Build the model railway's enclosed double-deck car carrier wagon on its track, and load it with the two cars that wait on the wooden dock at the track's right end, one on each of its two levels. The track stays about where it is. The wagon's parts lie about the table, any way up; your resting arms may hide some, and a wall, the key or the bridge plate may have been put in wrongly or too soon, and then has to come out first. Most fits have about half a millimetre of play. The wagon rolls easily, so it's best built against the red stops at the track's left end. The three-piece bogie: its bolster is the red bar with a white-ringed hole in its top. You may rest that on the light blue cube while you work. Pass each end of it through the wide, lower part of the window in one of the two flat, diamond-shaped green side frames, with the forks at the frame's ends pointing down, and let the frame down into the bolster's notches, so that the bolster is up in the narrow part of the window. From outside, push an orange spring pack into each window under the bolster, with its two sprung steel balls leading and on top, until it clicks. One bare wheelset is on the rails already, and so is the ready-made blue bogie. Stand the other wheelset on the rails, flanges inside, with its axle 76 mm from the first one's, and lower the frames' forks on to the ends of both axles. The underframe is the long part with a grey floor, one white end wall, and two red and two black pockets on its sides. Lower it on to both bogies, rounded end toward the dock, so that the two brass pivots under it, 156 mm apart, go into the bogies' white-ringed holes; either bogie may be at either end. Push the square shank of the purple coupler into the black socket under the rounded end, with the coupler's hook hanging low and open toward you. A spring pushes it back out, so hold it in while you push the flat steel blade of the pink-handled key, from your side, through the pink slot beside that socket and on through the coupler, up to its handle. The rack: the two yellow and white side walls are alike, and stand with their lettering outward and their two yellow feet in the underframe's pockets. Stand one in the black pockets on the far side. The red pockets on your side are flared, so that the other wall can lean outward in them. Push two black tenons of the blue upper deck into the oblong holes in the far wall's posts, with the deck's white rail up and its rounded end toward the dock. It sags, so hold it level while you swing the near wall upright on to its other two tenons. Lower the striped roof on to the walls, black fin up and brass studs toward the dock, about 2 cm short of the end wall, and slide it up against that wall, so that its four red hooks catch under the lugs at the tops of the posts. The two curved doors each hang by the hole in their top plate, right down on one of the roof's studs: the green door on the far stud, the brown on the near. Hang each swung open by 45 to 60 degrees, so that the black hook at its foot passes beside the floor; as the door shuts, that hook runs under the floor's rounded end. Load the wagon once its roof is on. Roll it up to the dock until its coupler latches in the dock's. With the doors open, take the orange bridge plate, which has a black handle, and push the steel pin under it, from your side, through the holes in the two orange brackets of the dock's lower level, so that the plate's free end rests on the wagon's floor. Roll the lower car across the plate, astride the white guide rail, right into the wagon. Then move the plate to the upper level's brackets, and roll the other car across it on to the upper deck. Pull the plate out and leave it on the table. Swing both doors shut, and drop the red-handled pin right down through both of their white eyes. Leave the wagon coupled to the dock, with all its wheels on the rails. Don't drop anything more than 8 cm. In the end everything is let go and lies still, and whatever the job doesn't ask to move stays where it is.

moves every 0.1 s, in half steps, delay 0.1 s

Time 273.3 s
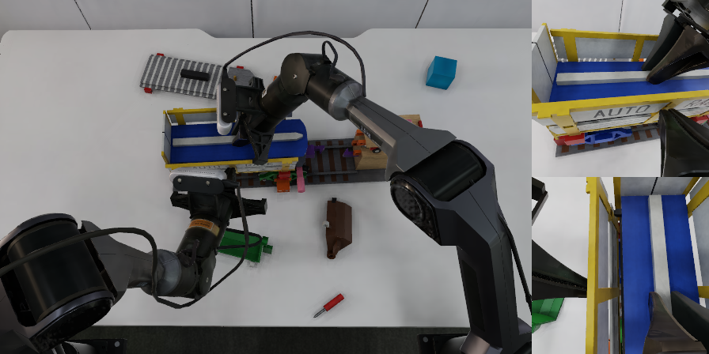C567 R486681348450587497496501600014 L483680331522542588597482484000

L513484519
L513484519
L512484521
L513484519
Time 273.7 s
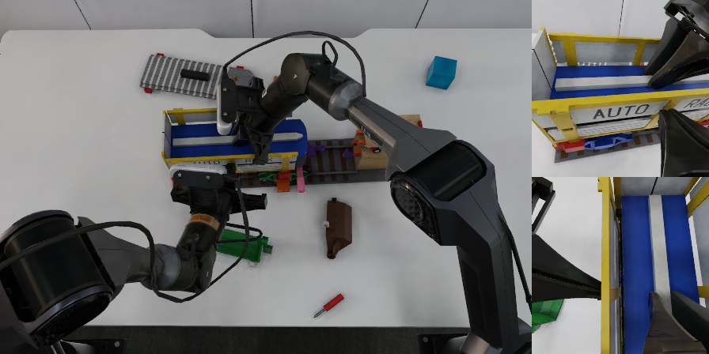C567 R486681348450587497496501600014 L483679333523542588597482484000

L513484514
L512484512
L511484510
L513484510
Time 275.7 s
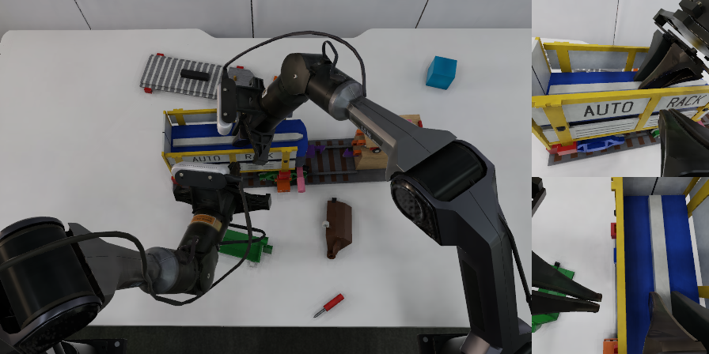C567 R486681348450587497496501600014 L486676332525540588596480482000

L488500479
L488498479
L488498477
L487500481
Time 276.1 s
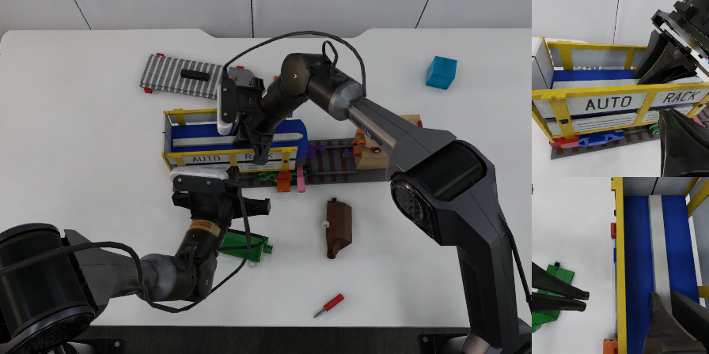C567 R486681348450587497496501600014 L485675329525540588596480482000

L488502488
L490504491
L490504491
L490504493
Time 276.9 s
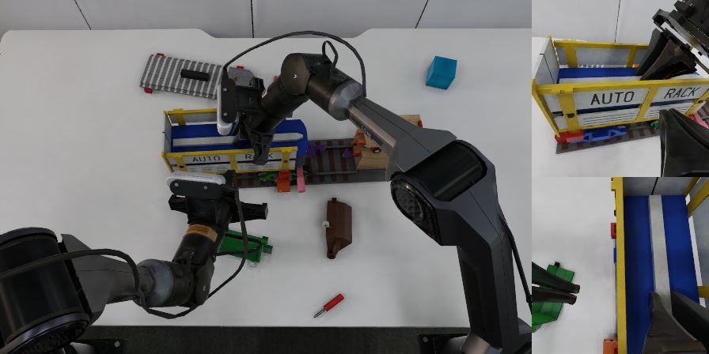C567 R486681348450587497496501600014 L484675328524540588597481482000

hold
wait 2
R500500500500500500514
R500500500500500500511
R500500500500500500507
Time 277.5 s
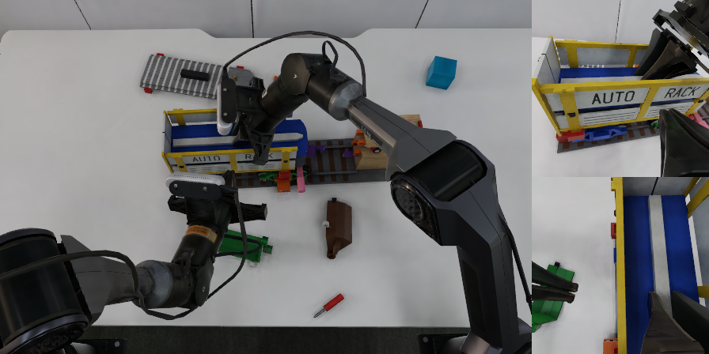C567 R486681348450587497496501600020 L484675327524540588597481483000

hold
hold
hold
R504496500
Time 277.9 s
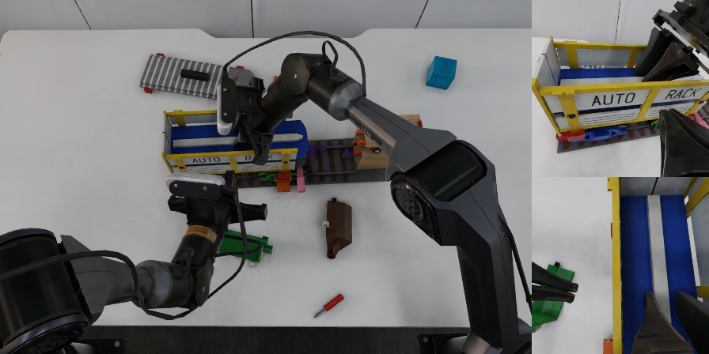C567 R486681348450587497496501600024 L484675327524540588597481483000

R508490503
R507492501
R505496502
hold
hold
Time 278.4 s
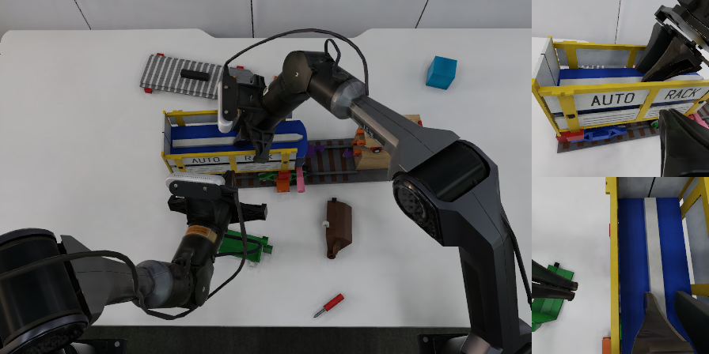C567 R486680348450586497496501600024 L484675327524540588597481483000

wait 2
R508486499
R517474499
R536456502501508497500
R554444503500514496500
R581438501501532493500 L504482505503502497540
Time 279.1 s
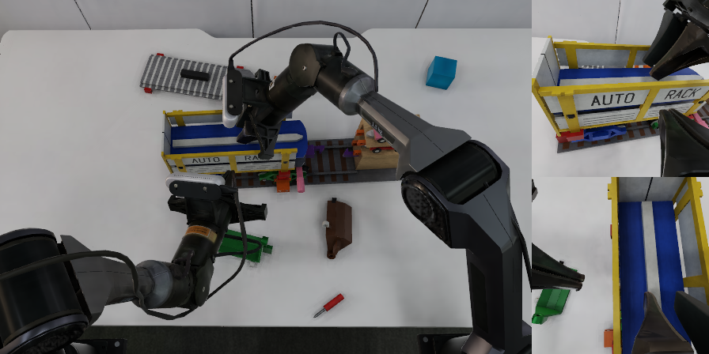C567 R488676348449586498497501600024 L484675327524540588597481483000

R603434500503544492500 L509462511505504491540
R625434495505560491500 L519436522507508486540
R637434494510572493500 L530420533506514484540
R648440483514580498500 L553408551502522486540
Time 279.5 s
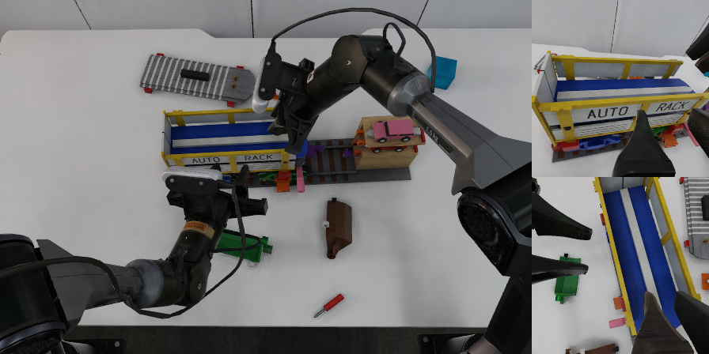C567 R507662346454588510523501597024 L485668329528536589595477480052

R653446474518582501500 L572402564500528489535
R652456459520580506500 L584416585489538500519
R652464448522580510500 L588434599481544511507
R646478434524578515500 L565474618470544526500
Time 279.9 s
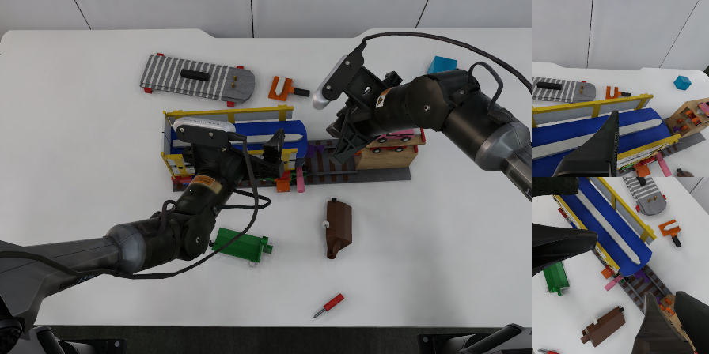C567 R532652338465587536564495577024 L496653341543536583589470467095

R641490424529576520500 L540512629463542540500
R626504420530570524500 L495560627457530547500
R612514418532564527500 L463586619457520547500
R587520431529550526500 L430600608461508541500
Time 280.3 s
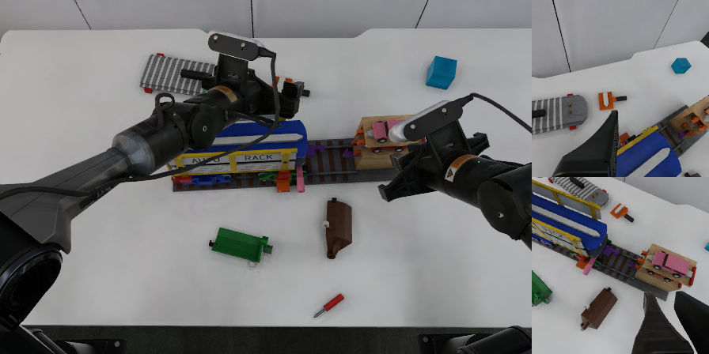C567 R556651323477577559591495541024 L502653363549558565586478454095

R566520442526540524500 L406606603465498540500
R535510471519522513500 L389608595471486533500
R514500492511510506500 L380606590474480529500
R502492505509502500500 L372604583478476525500
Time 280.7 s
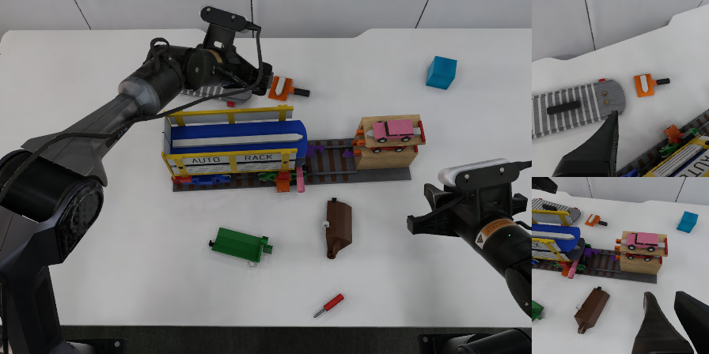C567 R566655313483568571598503520024 L490667378537576554589487456095

R497492508506498499500 L367604576483472521500
R497494508506496499500 L374596567488472516500
R496496506504496500500 L387588561491474515500
R495496504 L414570547493480510500
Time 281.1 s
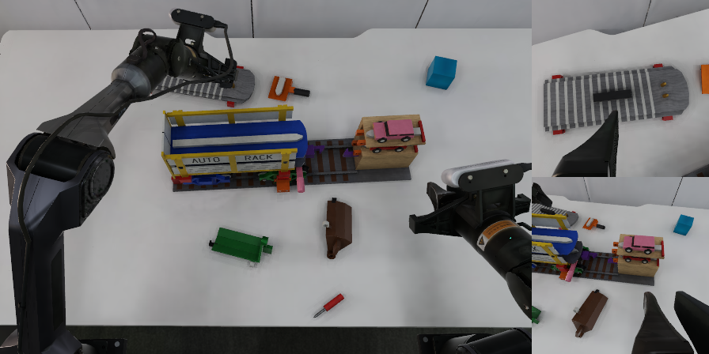C567 R567654313484566574598502519024 L468686391519585550596496471095

R497498503 L436554537494484507500
L460534524497490503500
L479522516499494503500
L489512509
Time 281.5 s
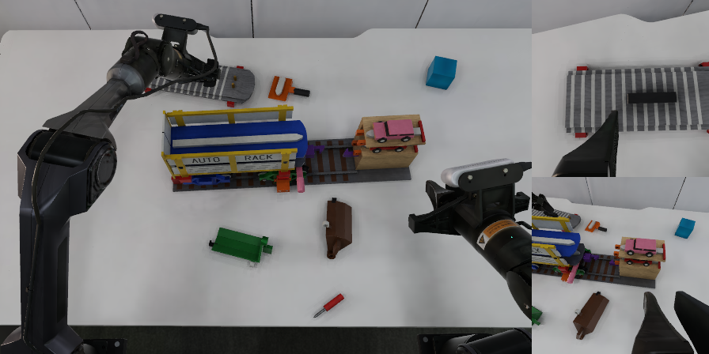C567 R567654313483565574598503520024 L459695396512586549598498479095

L491506509
L491504509
L492502508
L492502508
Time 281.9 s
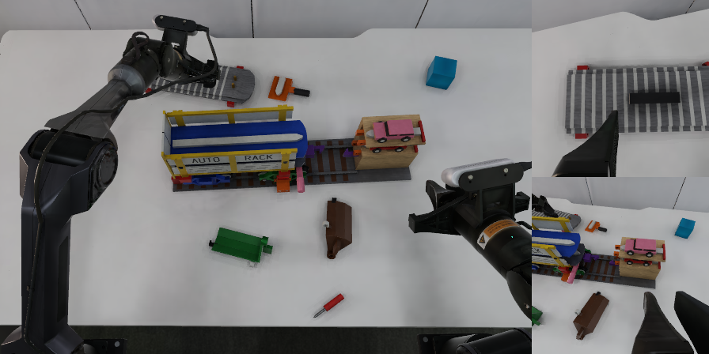C567 R567654313483565574598503520024 L458696397512586549598499479095

L491504504
L494504501
L497502499
hold
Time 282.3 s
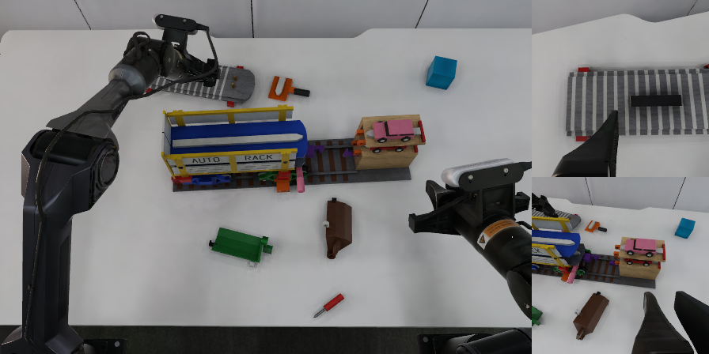C567 R567654313483565574598503520024 L458696397511586549598499480095

hold
hold
hold
L500508504
L501518508
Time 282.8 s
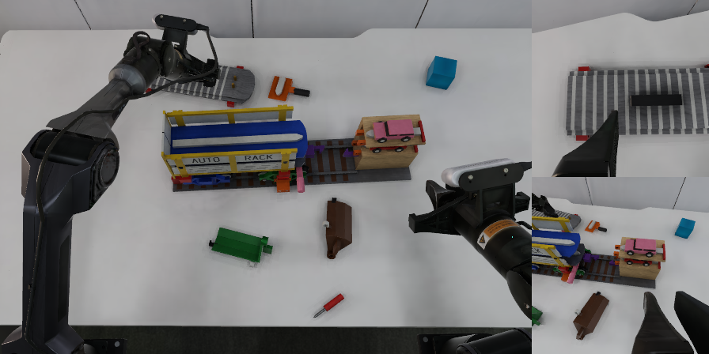C567 R567654313483565574598503520024 L458696397511586549598499480095

L502526514
L503528516
L501522513
L500518509
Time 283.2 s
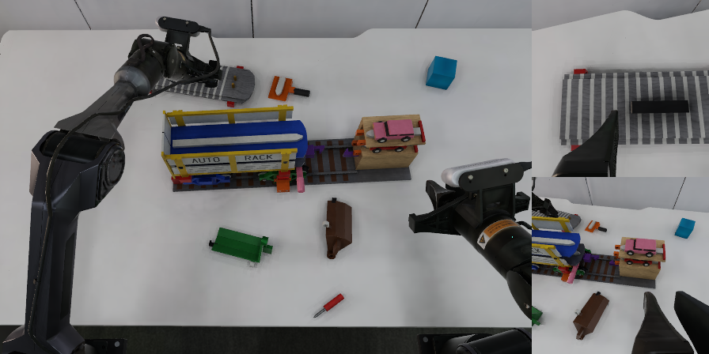C567 R567654313483565574598503520024 L459700400511586549598499480095

L500514509
L500514511
L500512509
L501514508
